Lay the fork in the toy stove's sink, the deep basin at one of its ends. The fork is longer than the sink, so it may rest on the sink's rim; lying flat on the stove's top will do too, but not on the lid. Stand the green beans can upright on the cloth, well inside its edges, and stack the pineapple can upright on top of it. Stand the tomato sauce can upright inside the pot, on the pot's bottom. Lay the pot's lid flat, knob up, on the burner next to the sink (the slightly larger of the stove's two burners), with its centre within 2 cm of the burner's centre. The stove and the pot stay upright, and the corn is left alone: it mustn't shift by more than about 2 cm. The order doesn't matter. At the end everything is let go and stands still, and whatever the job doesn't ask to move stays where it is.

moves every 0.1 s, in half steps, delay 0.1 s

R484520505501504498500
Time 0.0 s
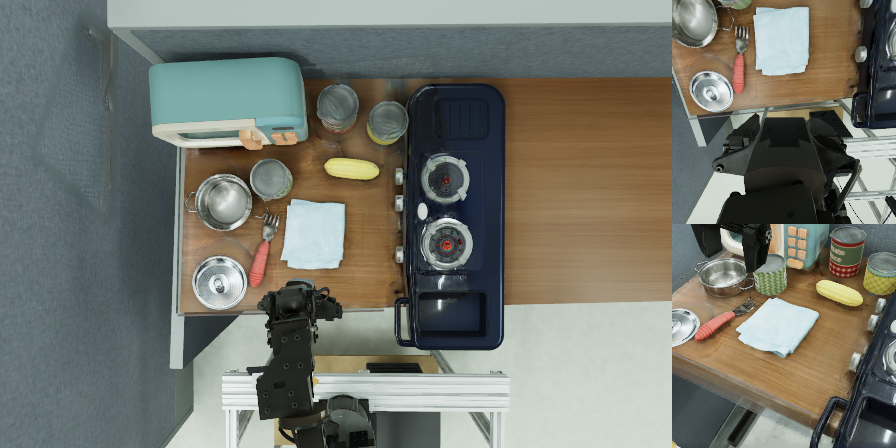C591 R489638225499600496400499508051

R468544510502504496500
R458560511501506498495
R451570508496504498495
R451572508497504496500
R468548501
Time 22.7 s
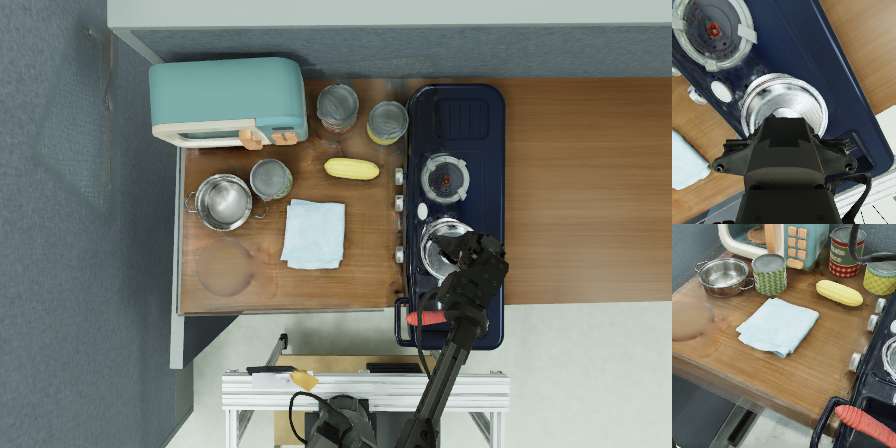C591 R546666239500600499417500555017

R506492506
R504494505
hold
hold
hold
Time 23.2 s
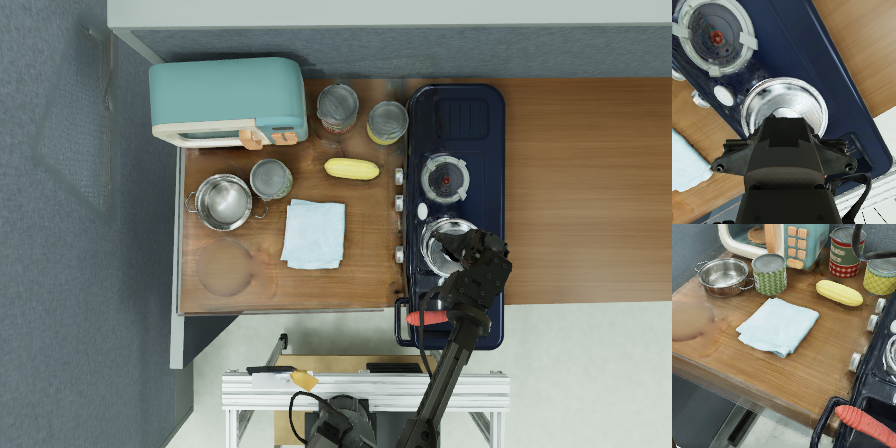C591 R546665240500600500417500556017

hold
R500506500
R497512501
R495516502
R496518500
R496520498
R496518495
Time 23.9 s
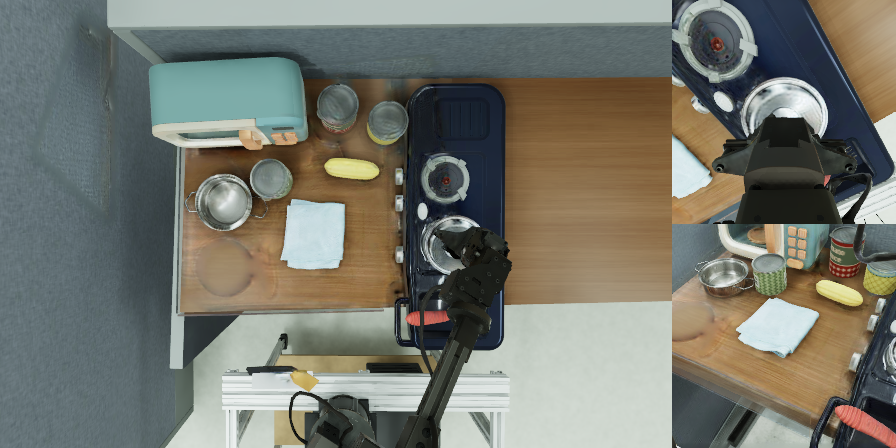C591 R547666241502600503417500556017

R493514496
R493510496497500501514
R495508497497500501512
R496506495497500501509
R496506495
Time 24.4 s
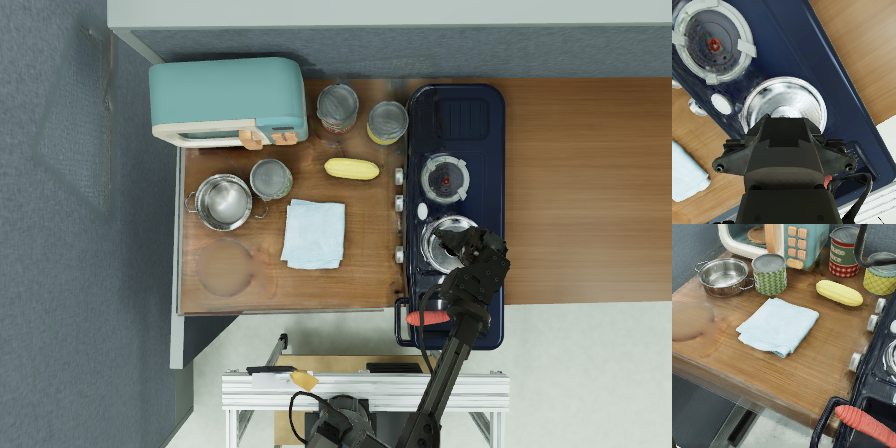C591 R547667241502600502417500556027

R496506495
R496506495
R497504496
hold
hold
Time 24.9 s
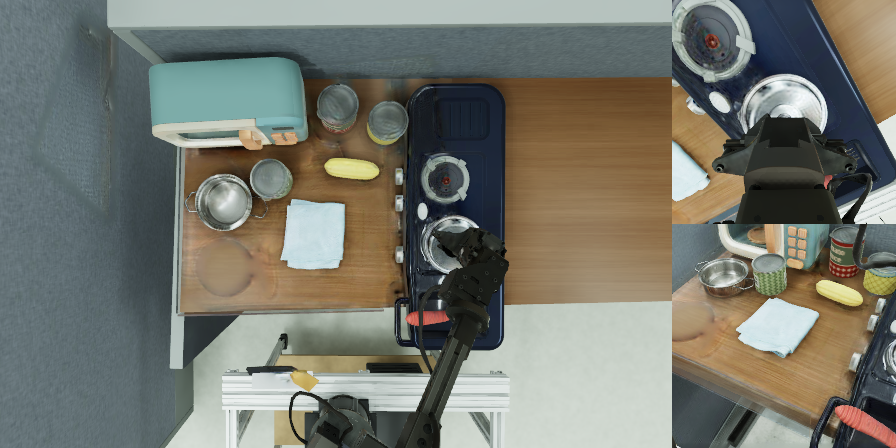C591 R547668241501600502417500556027

hold
R498480499500500500523
R500456500500500500523
R471460507504490497514
R443470517510478494500
R443480517510478494500
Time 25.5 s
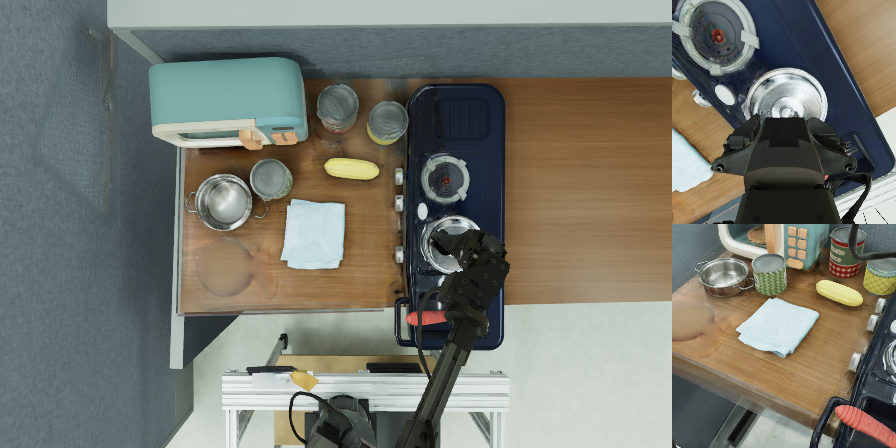C591 R542664241501600503415500553050

R437494516509476496500
R432498516512476495500
R433500514509476496500
R429500514509474496500
R427500518512472495500
